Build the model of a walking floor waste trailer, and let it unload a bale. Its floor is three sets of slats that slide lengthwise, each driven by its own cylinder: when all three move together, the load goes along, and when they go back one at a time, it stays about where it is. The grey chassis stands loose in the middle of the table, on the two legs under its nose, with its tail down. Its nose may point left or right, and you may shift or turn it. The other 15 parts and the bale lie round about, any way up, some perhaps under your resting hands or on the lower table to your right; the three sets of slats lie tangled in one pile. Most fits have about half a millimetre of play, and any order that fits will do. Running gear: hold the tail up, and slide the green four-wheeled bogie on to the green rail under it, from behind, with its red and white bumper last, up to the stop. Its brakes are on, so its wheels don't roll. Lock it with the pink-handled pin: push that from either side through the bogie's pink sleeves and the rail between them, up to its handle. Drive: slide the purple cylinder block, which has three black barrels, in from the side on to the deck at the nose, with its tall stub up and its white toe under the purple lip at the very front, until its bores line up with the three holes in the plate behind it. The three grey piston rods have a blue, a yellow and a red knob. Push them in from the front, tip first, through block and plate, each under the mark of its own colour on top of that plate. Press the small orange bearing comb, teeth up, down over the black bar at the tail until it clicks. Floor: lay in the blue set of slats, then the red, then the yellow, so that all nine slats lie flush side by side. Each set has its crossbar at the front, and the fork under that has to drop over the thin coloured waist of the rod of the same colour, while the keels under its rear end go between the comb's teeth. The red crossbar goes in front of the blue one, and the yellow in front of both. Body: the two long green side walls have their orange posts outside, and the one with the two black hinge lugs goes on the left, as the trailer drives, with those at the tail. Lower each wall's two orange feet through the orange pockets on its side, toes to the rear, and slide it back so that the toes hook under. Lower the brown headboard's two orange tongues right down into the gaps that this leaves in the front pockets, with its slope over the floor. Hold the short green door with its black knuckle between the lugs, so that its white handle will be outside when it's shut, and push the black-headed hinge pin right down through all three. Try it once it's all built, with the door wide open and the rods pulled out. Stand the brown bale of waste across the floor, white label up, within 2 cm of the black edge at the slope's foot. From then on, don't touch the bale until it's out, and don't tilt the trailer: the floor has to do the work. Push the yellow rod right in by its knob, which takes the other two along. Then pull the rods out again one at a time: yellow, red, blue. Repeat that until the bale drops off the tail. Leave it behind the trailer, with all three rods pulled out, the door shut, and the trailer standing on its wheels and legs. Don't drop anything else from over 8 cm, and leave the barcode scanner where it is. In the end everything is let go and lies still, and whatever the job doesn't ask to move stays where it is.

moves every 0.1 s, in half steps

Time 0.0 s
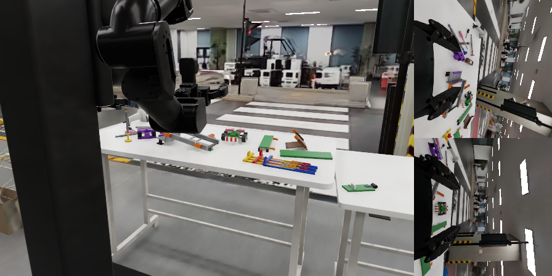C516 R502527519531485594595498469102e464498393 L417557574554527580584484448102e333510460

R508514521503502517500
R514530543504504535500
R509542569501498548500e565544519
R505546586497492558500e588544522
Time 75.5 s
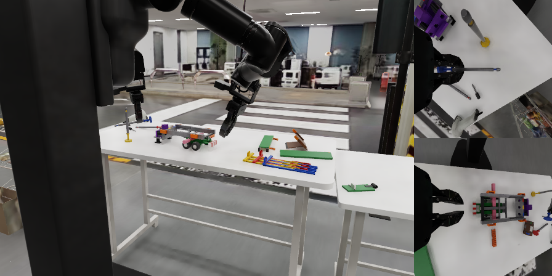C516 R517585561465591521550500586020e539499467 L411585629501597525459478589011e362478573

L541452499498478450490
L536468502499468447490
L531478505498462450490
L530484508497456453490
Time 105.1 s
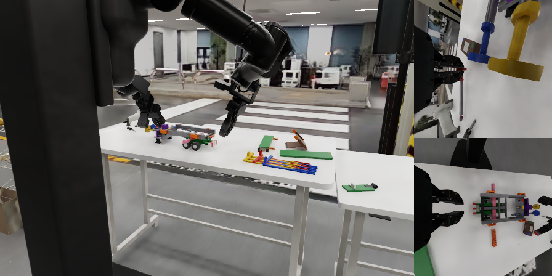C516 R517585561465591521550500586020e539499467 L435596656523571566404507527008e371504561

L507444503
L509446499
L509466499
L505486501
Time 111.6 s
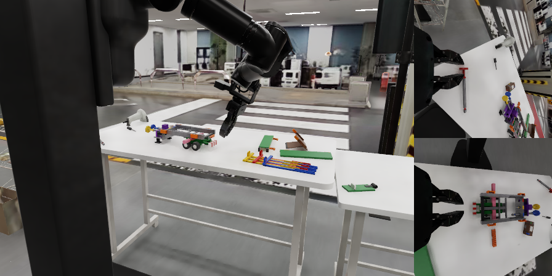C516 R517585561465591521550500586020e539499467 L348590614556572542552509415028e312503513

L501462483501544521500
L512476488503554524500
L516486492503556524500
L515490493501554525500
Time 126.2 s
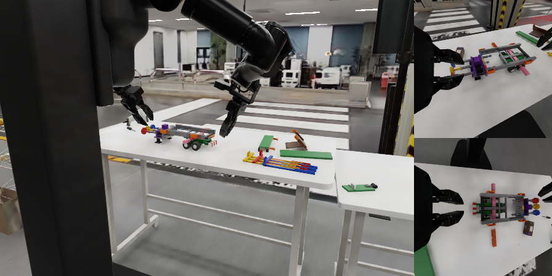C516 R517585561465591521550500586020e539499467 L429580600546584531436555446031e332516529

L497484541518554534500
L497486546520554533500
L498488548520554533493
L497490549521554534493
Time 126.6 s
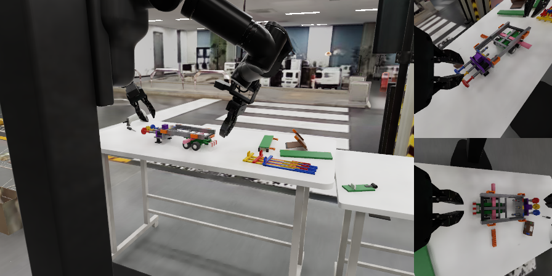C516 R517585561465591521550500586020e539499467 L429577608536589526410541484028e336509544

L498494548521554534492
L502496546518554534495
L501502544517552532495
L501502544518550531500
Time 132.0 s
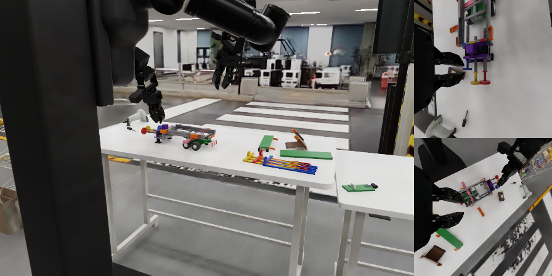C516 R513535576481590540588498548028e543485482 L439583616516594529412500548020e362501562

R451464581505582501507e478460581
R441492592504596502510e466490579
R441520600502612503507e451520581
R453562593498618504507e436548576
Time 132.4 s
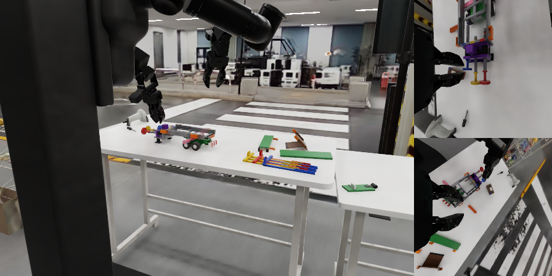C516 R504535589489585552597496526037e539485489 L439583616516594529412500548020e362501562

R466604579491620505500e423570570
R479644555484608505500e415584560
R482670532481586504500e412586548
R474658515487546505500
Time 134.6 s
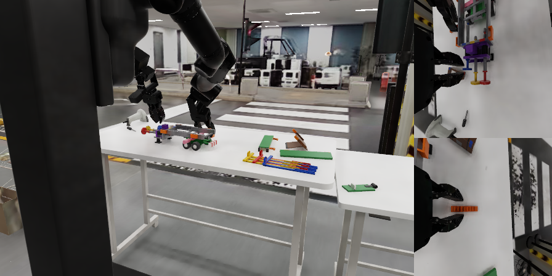C516 R499600612522587545590501455040e501505511 L439583616516594529412500548020e362501562

R509520504
R505510501499500498460
R503502501500500500460
R502500499500500500469
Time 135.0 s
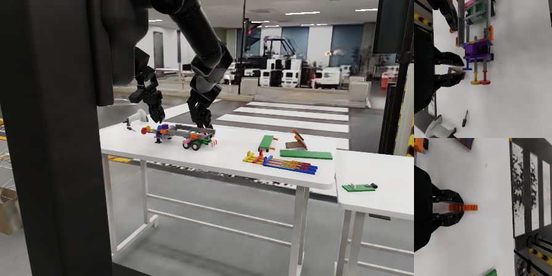C516 R500602613522587544589500455020e499505512 L439583616516594529412500548020e362501562

R502500499500500500481
R499502498500500500481
R499502498500500500481
R501496497
R502488499
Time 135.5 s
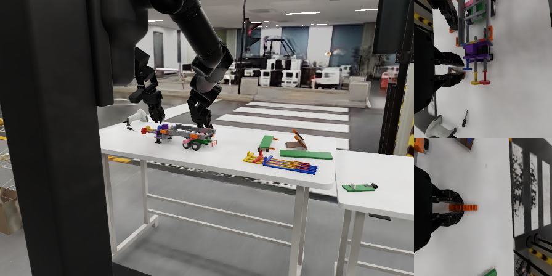C516 R500601613523587545589500455020e500505512 L439583616516594529412500548020e362501562

R500472500
R498458501
R498450504
R498448504
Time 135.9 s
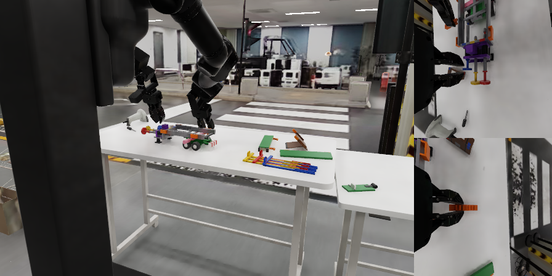C516 R501594612523587544589499455020e504504510 L439583616516594529412500548020e362501562

R496466505
R499486503
hold
hold
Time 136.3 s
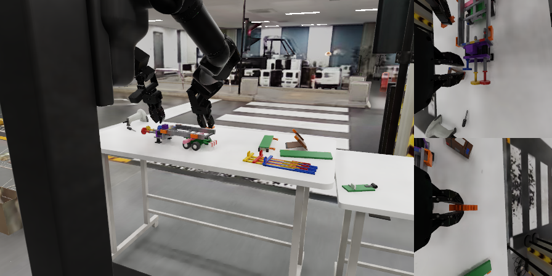C516 R500591613522587545590500455020e507504509 L439583616516594529412500548020e362501562

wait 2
R498474492
R495450484
R478438464500500507490
R461440442497498511490
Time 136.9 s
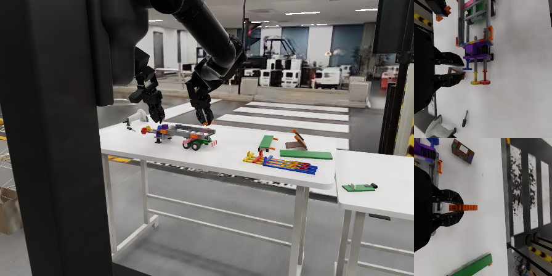C516 R498582606521588543589501454020e513505504 L439583616516594529412500548020e362501562

R464454433499498510490
R472462438501498509490
R480472440501500509490
R489476439503502505490
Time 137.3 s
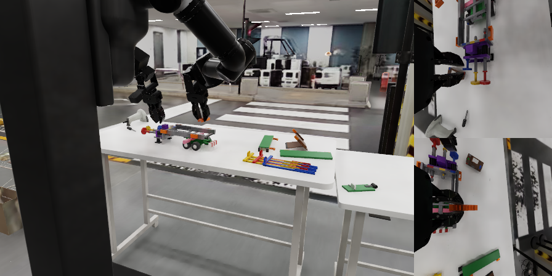C516 R494575593516589543589506455020e521508492 L439583616516594529412500548020e362501562

R497482432
R498486431504502502490
R507496433504502500490
R514508433503502498490
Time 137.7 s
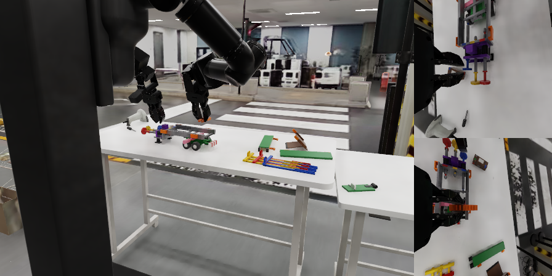C516 R495573580517588544588507453020e527510480 L439583616516594529412500548020e362501562

R515512440502502496490
R511520456502502496490
R508526470502502496490
R504528476
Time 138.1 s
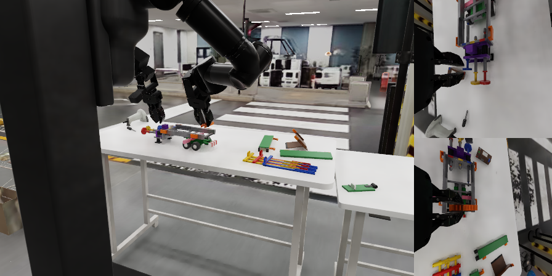C516 R498577572520587546588505452020e529511471 L439583616516594529412500548020e362501562

R502524480502500499490
R502514487
R499514491
R499514498
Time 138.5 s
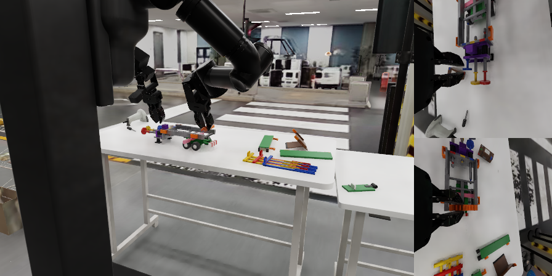C516 R498580570520586546588505452020e529511469 L439583616516594529412500548020e362501562

R499516498
R498516497
R498516497
R498518497
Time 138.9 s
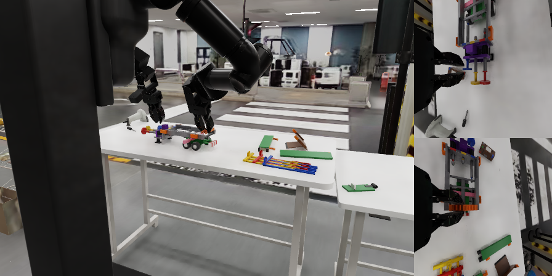C516 R499583569520586546588505452020e529512468 L439583616516594529412500548020e362501562

R497512499
R496508498
R499504498
hold
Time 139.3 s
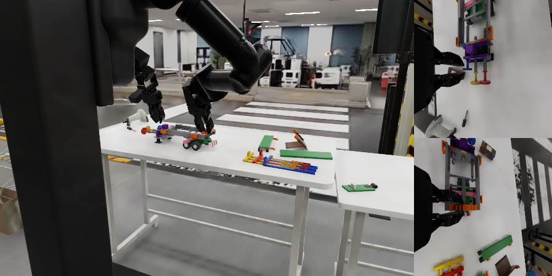C516 R498584569520586546588505452020e528512468 L439583616516594529412500548020e362501562

hold
R498504501
R498506501
R498508501
R500508500498500501490
R500510500
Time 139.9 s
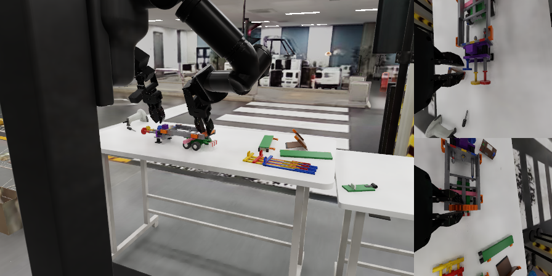C516 R499585569520587546587505452020e528512468 L439583616516594529412500548020e362501562

R498510501
R498508501
R498508501
R498508501
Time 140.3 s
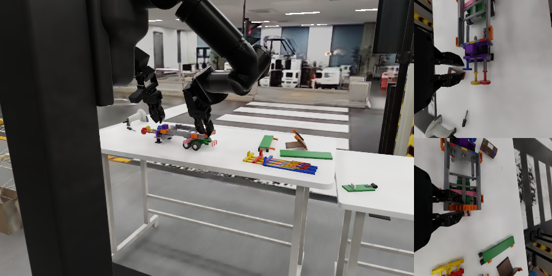C516 R499587569520587546588505452020e528513469 L439583616516594529412500548020e362501562

R499508498
R497508499
R499508498
R499510498
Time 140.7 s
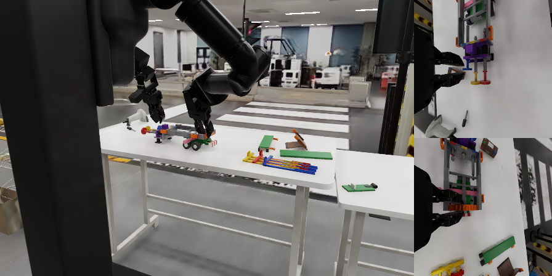C516 R498588569520587546588505452020e527513469 L439583616516594529412500548020e362501562

R500508500
R500510500
R500500500
R500500500
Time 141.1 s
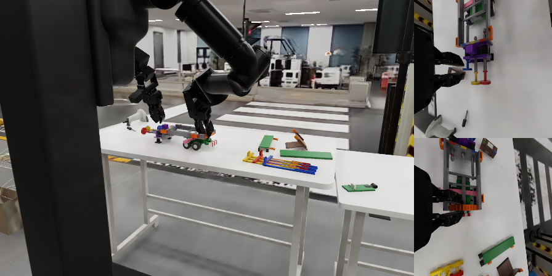C516 R499588570520586546588505452020e527513469 L439583616516594529412500548020e362501562

hold
hold
hold
R500502500502500499514
R500502500502500499510
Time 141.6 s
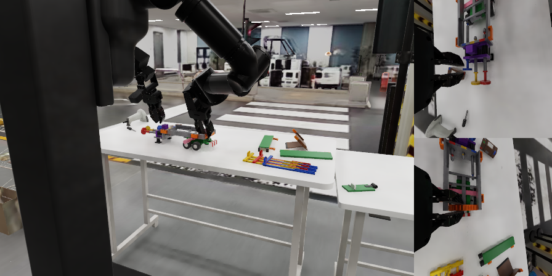C516 R499588570520586546588505452023e527513469 L439583616516594529412500548020e362501562

R500500500500500500509
hold
hold
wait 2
R500494500
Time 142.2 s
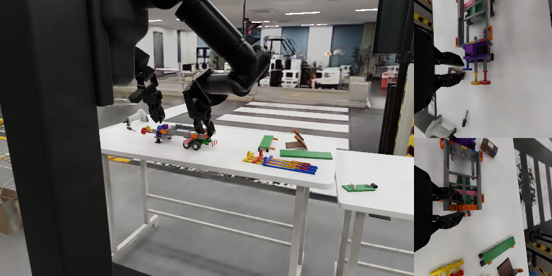C516 R499588570520586546588505452029e527513469 L439583616516594529412500548020e362501562

R500488500
R500484500
R501482502
R501482502
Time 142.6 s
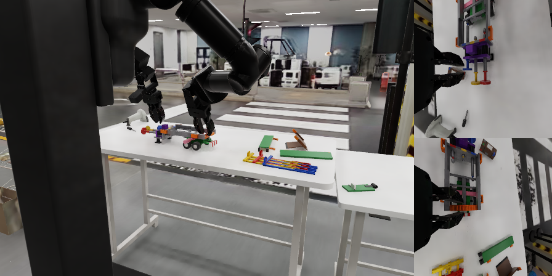C516 R498585569520587546588505452029e528512469 L439583616516594529412500548020e362501562

R501484502
R502488499
R503494505500500500478
R506498510500500500478
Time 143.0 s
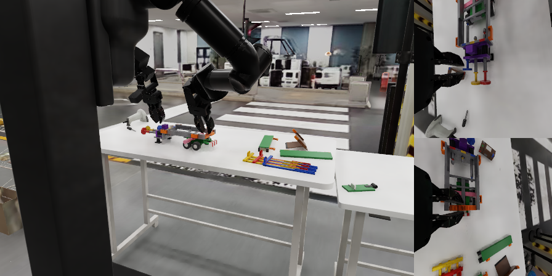C516 R499583570520586546588505452018e528512469 L439583616516594529412500548020e362501562

R507498515500500500484
R507498515
R505498516
R507500515
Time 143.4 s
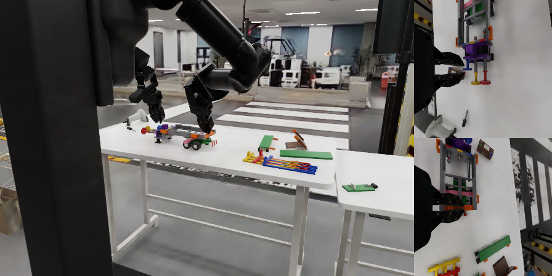C516 R500583573520586546588505452006e528512471 L439583616516594529412500548020e362501562

R505500516
R507498515
R505498516
R507498515
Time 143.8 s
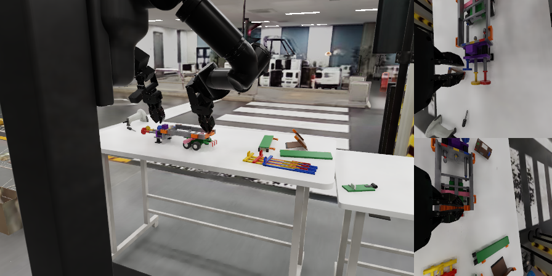C516 R501583575520586546588505452006e528511473 L439583616516594529412500548020e362501562

R504500511
R502504508
R499508503
R498508501
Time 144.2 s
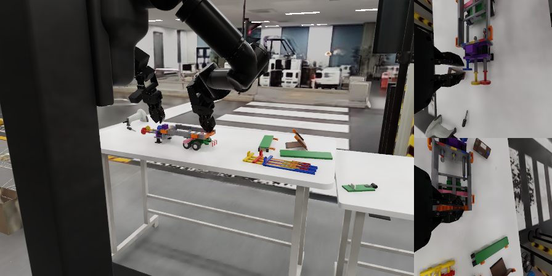C516 R502584577520586546588505452006e527511474 L439583616516594529412500548020e362501562

R499508498
R497510499
R499510498
R499510498
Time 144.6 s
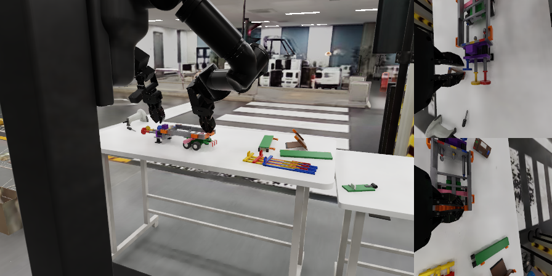C516 R502585577520586546588505452006e527512474 L439583616516594529412500548020e362501562

R498512497
R498514497
R497516495
R500500500500500500500
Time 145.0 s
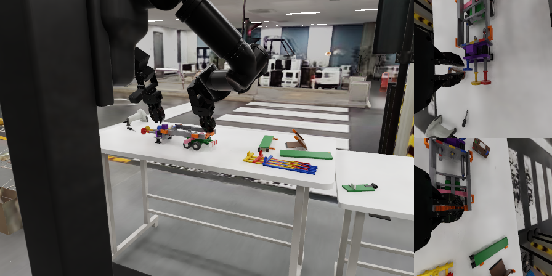C516 R502585578521586547588505452006e527512474 L439583616516594529412500548020e362501562

R500500500
R499500498
hold
R499494498
R499488498
R500480500
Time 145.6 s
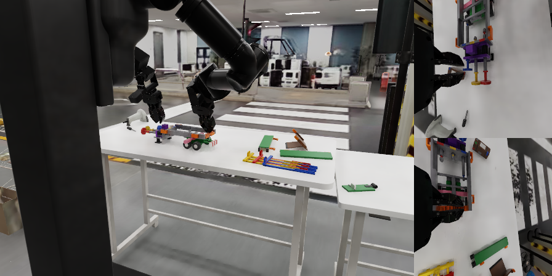C516 R502584578521586547588505452006e527512474 L439583616516594529412500548020e362501562

R503476501
R501484502
R501492502
hold
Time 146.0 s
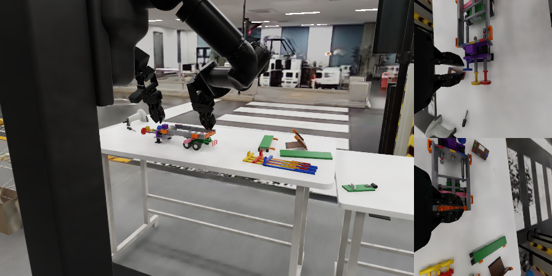C516 R502581578521586547588505452006e528510474 L439583616516594529412500548020e362501562

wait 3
R513484487
R530468475
R547478462497502502500
R553496456495502503500
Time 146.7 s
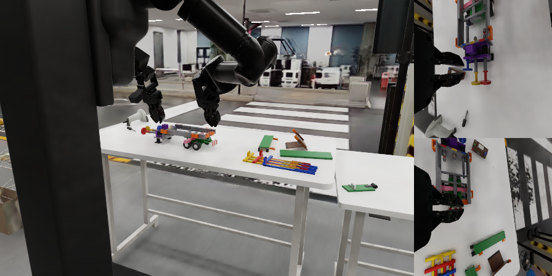C516 R509577572520587546587505451006e533507469 L439583616516594529412500548020e362501562

R551506458494502501500
R549508457492500502500
R548510452492500502500
R556510450494502501500
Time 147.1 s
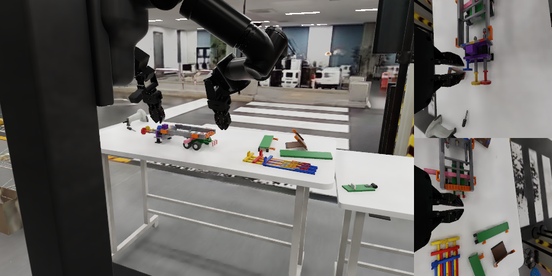C516 R520578563519589541587504451006e538501462 L439583616516594529412500548020e362501562

R549512450494502501510
R551512449492500502510
R548512448492500502508
R553510448494500501510e513474460
